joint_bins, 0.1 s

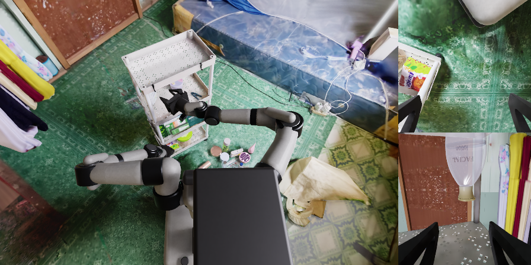R joints -87 32 -82 -117 -92 7 -29, 430 191 713, 66 73 -19, -74 67 0, 53. L joints -57 82 -94 -129 -33 14 -51, 245 241 358, 1 3 -100, -83 55 1, 89. Camera -161 43 1494, 46 0 -89, 0 -100 0

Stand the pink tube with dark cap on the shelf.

129 139 123 120 121 135 136 152 128 128 128 128 128 128 128 253
